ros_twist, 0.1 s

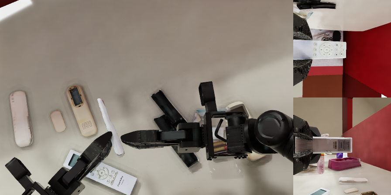R 335 -8 191, 35 94 -1, 0 -1 -100, 24. L 354 18 190, 43 -90 0, 0 0 100, 40. Camera 154 16 1181, 25 -10 -96, -38 -92 0

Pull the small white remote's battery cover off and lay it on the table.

right_twist: {linear: {x: 0.000, y: 0.000, z: 0.000}, angular: {x: 0.00, y: 0.00, z: 0.00}}
right_gripper: {position: 0.015}
left_twist: {linear: {x: 0.000, y: 0.000, z: 0.000}, angular: {x: 0.00, y: 0.00, z: 0.00}}
left_gripper: {position: 0.000}
